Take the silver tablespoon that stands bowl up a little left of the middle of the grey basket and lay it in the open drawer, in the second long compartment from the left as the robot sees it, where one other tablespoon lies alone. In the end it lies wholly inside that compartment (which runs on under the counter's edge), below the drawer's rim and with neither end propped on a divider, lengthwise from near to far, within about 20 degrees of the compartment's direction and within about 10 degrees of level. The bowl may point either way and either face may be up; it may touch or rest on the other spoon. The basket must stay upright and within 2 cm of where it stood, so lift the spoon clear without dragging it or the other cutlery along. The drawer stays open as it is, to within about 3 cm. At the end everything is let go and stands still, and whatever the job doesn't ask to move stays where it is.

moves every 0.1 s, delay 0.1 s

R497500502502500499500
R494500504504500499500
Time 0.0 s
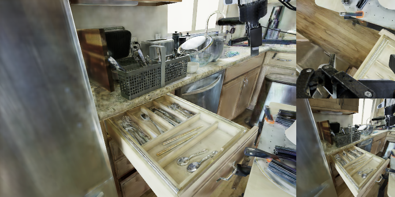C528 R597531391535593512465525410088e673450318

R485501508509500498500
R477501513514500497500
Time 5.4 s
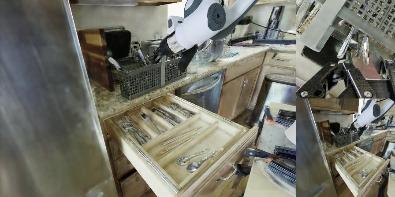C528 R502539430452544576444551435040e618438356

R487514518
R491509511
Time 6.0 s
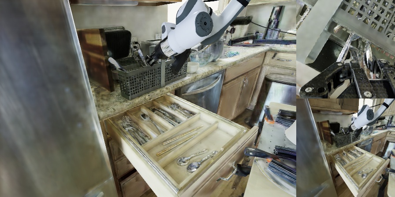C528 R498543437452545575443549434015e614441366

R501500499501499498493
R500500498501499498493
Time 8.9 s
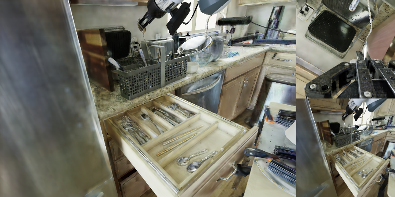C528 R492504429451545575445551434007e624436345

R507496501
R507496501
R507496501
R507496500
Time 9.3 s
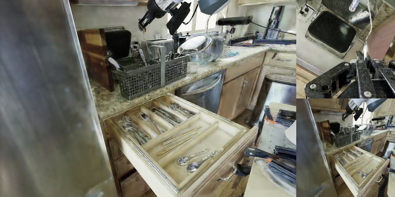C528 R492504429452545575445551434007e624436345

R506497500
R505498499
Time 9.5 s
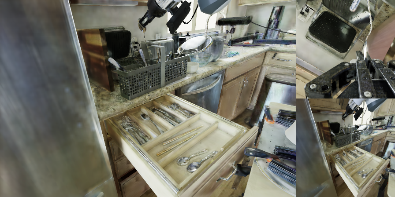C528 R492503429452545575444550434007e624436344

R505500499
R505501499
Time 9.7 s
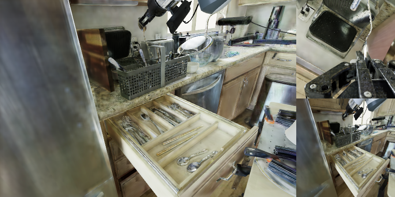C528 R492503429452545575444550434007e624436344

R505502499
R505502499
R505502499
R505502499
R505502499
R505501500
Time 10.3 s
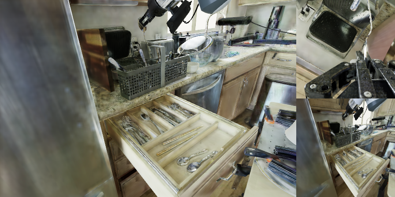C528 R493503429452545575444550434007e624436344

R503500500
R502500501
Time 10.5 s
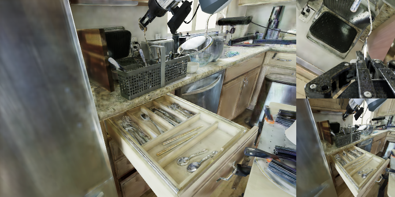C528 R493503429452545575444551434007e625436343

hold
hold
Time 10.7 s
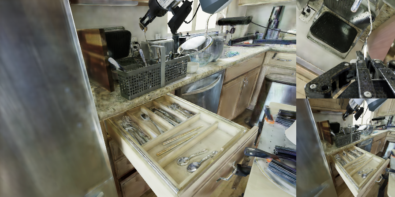C528 R493503429452545576444551435007e625436343

hold
R501501498500498499493
R502502494501497497493
R505504486503492493493
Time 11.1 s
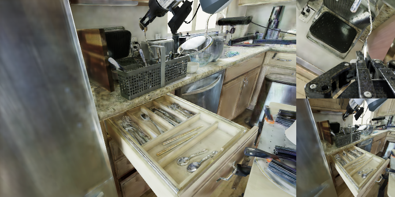C528 R493503428452545575445551434007e625436343

R507505479504489490493
R511508469506484486493
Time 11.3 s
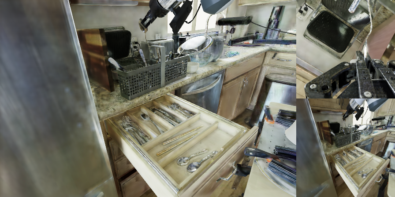C528 R494504426450546573450554432007e625436342

R514510462508480482493
R516514454509476478493
